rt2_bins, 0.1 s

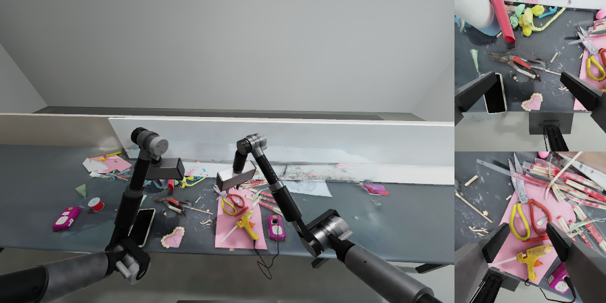R 581 -25 121, 17 9 -98, 45 -89 0, 46. L 569 244 178, 21 0 -98, 0 -100 0, 82. Base. Camera 139 1 711, 77 0 -63, 0 -100 0

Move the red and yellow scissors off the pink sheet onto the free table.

0 130 130 115 127 130 150 116 128 128 128 128 128 128 3 128 128 128
